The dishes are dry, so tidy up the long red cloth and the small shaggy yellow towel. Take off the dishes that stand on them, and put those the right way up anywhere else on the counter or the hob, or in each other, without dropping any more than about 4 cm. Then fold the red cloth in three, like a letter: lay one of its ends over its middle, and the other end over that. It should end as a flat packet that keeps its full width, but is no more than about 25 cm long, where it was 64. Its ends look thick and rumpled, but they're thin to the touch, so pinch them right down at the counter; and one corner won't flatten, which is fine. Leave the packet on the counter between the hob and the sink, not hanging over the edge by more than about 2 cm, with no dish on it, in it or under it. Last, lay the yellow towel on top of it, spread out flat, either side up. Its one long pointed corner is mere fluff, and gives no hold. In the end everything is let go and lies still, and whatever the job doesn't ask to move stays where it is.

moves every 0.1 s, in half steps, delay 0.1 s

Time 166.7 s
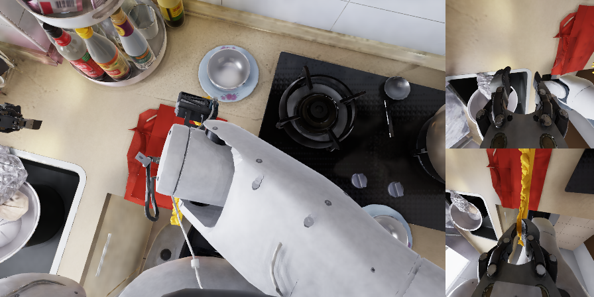C581 R482643264478597508595524482009e551546215 L391664293524596514595480477045e391553225

R474500504
R480500501e498508514 Le500500500
R480500501500500502492
R476498502
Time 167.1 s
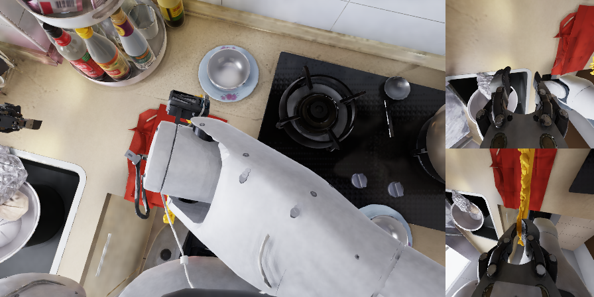C581 R479643265477597508595524482009e550547217 L391664293524596514595480477045e391553225

R484498500e502508512 Le500500502
R482500501498498502492
R472500504
R480500501e496508511 Le500500500
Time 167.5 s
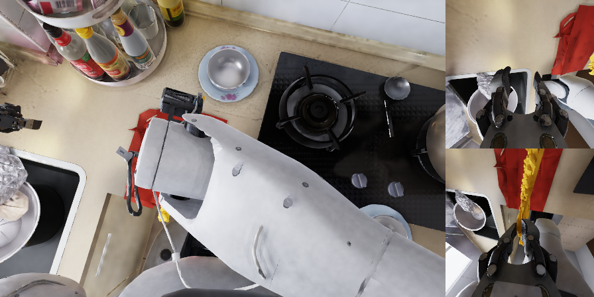C581 R475643266476597508595525482009e550549219 L391664293524596514595480477045e391553225

R480502499500500502492
R474500504
R480498501e496510513 Le500500500
R480500501498498502492
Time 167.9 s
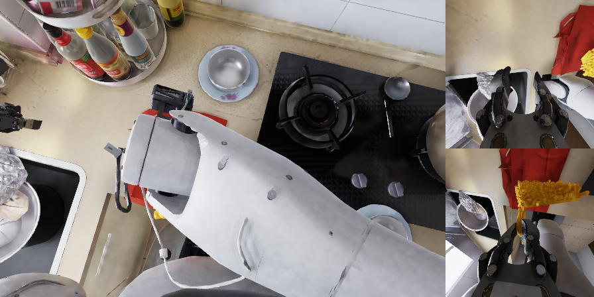C581 R471643267475596509595526482009e547551221 L391664293524596514595480477045e391553225

R472500504
R480500501e495508509 Le500500500
R480500499500498502492
R482500501
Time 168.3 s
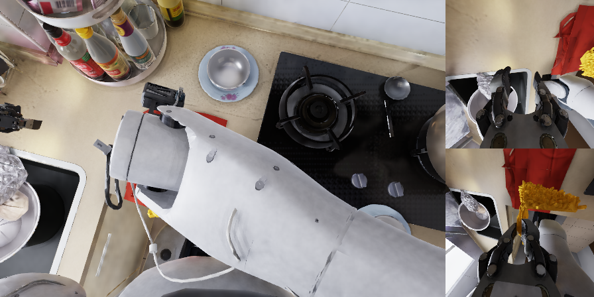C581 R468643268474596508595527482009e546553224 L391664293524596514595480477045e391553225

R476500504501500504492
R484500500e497508507 Le500500500
R480500501
R474502502498498502492
